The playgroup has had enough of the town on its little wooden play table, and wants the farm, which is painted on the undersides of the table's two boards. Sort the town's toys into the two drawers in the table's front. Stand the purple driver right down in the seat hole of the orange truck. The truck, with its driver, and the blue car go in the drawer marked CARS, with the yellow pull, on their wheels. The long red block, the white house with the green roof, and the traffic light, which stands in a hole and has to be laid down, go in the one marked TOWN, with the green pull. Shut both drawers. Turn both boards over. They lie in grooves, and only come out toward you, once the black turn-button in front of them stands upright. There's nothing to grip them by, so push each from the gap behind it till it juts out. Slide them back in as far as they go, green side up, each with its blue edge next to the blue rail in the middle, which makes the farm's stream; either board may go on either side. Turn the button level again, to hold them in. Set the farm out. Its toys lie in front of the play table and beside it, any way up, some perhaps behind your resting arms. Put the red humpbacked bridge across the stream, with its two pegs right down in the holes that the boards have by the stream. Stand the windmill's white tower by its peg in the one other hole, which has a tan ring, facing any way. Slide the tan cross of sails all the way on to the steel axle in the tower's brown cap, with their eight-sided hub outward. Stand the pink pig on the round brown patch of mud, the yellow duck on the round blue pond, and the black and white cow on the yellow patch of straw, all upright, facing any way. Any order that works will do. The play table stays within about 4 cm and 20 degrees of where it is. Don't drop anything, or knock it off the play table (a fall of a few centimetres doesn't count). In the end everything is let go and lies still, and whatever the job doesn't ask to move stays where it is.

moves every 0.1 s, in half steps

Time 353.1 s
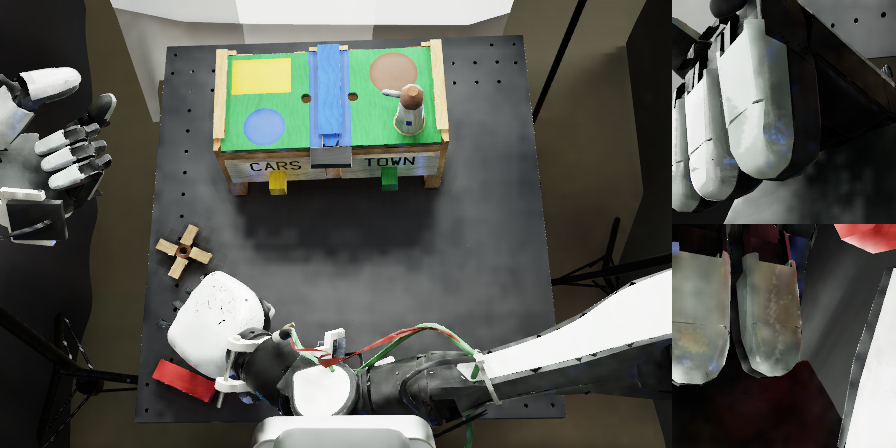C569 R462705284465587464572500431023 L431656342551475582534594508035

R500502500500498500477
R500500500500498500483
R501500502499500498483
R501500502499500498483
hold
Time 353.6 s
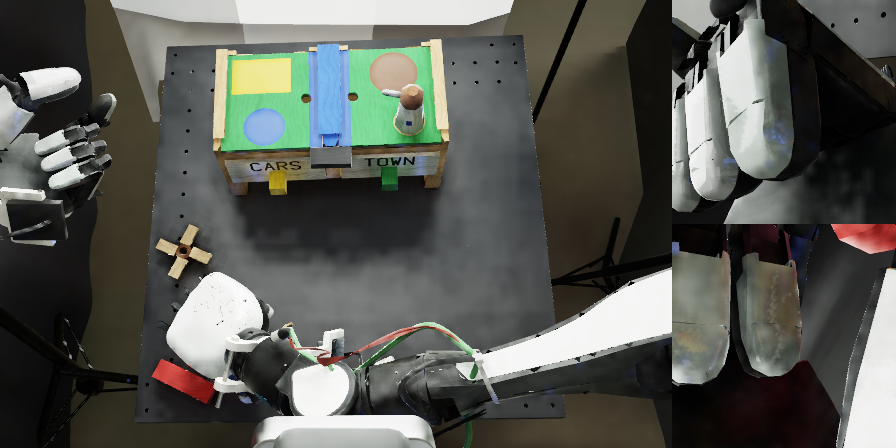C569 R462705284466587464573500431021 L431656342551475582534594508035

hold
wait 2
R502486503
R502474506501500502490
R508446517504498509490
R519426531507496512490
